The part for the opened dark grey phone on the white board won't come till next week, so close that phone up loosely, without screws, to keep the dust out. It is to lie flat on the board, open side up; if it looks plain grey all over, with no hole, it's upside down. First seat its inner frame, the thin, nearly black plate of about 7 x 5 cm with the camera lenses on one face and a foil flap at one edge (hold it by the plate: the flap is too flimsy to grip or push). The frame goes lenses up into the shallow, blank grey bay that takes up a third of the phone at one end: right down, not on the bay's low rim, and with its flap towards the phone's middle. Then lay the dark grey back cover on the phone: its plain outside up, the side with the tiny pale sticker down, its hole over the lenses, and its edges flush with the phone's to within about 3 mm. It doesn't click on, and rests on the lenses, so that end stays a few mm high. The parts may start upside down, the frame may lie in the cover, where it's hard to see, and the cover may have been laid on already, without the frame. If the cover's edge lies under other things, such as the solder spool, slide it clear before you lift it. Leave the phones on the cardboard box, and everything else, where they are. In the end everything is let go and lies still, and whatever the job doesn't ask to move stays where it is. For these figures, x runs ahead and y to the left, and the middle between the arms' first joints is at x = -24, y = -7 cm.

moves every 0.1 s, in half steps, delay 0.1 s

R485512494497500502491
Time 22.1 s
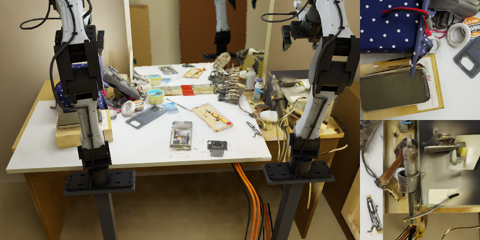C536 R600622521498588548600499507098 L425621509498588547600499506098

R472526487493500508491
R446548474487502513500
R420560463485502517500
R403568454482506519500
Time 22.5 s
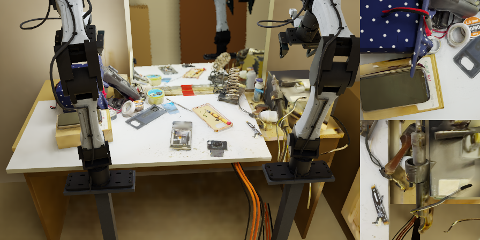C536 R595629518494591540600502509090 L425621509498588547600499506098

R398576451479510519500
R398582451477514516500
R398584451476518511500
R401584451475520507500
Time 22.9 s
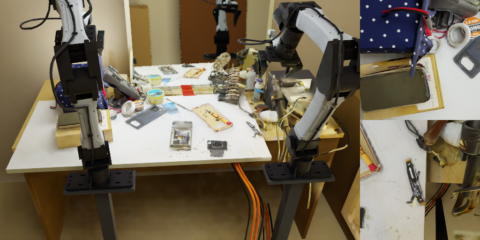C536 R577644510486595526599511510090 L425621509498588547600499506098

R401584451475522504500
R402588452476524499500
R402594452473524495500
R403594451477524490500
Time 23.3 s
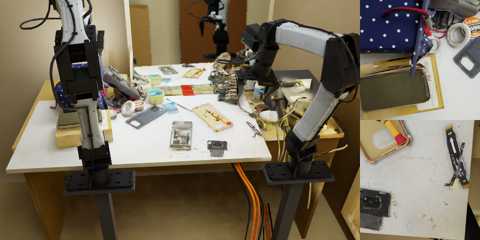C536 R559659502487598513599513507090 L425621509498588547600499506098

R403594451479524486500
R409590452483522485500
R414586455486522483500
R436566467490520485500
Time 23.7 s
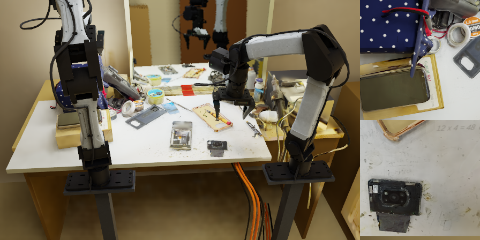C536 R542676493495600502600505501090 L425621509498588547600499506098

R449548477496518488500
R463516496503514498500
R471498505505510503500
R477488513507508505500
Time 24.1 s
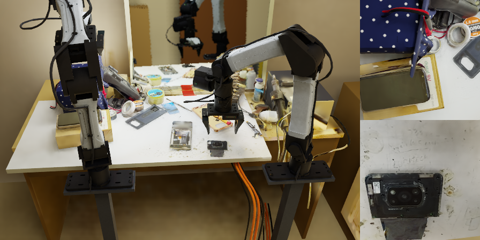C536 R537685488503600496600496495090 L425621509498588547600499506098

R479488512507504505500
R479488512507502505500
R479488512507502505500
R483490508
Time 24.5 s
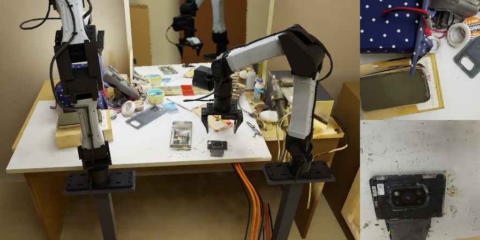C536 R536685489502600497600497493090 L425621509498588547600499506098

R491494505
R495498504
hold
hold
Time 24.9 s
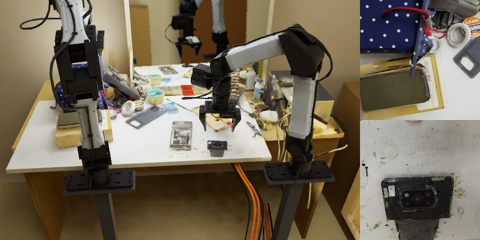C536 R534684490501600499600499492090 L425621509498588547600499506098

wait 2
R499516498
R498532497
R504558492496498495500
R516582482493498491500
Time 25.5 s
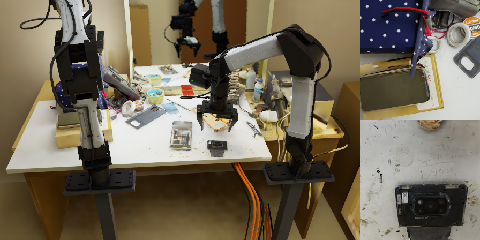C536 R531685491498600502600503493090 L425621509498588547600499506098

R526582477493498488500
R528566478494498489500
R525546483494500492500
R526536485494500492500
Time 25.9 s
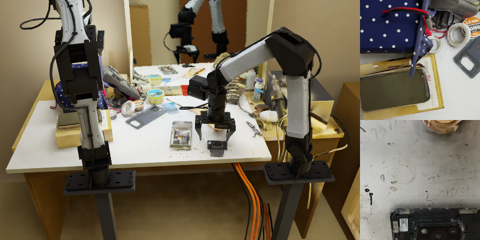C536 R531695491499600501600501494090 L425621509498588547600499506098

R526528485494500492500
R526520485494500492500
R525516486495500494500
R525516486495500494500
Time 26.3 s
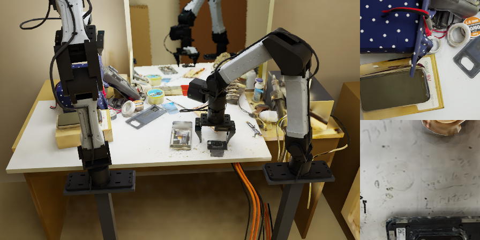C536 R531697491499600500600501494090 L425621509498588547600499506098

R525516486495500494500
R525516486495500494500
R517510489496500495500
R509506495
R508504497
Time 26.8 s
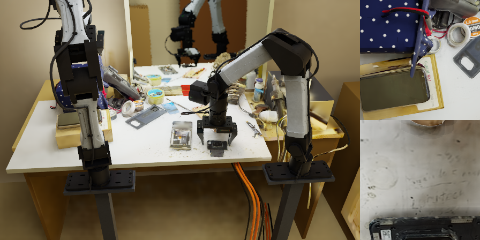C536 R533699489501600499600499494090 L425621509498588547600499506098

R508504497
R506504495
R508504497
R508504497
R506504495
R506504495
R508504497
R508504497
R506504495
R506504495499500498473
R508504497499500498473
R509504495498500497487
R508504497498500497494
